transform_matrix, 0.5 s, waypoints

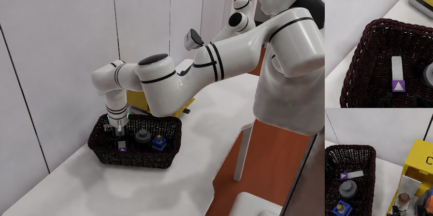R 381 -21 165, 57 30 -77, 46 -89 0, 37. L 429 242 73, 18 -21 -96, -77 -63 0, 44. Camera -50 783 731, 42 -70 -58, -86 -51 0
right matrix: 0.680 0.463 0.569 0.381 0.351 -0.887 0.301 -0.021 0.644 -0.005 -0.765 0.165; gripper: 0.037
left matrix: 0.607 -0.775 0.176 0.429 -0.745 -0.633 -0.213 0.242 0.277 -0.002 -0.961 0.073; gripper: 0.044

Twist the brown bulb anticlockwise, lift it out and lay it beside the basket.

right matrix: 0.673 0.479 0.563 0.403 0.364 -0.878 0.312 -0.008 0.644 -0.006 -0.765 0.148
left matrix: 0.607 -0.774 0.177 0.429 -0.744 -0.633 -0.214 0.242 0.278 -0.001 -0.961 0.073; gripper: 0.045
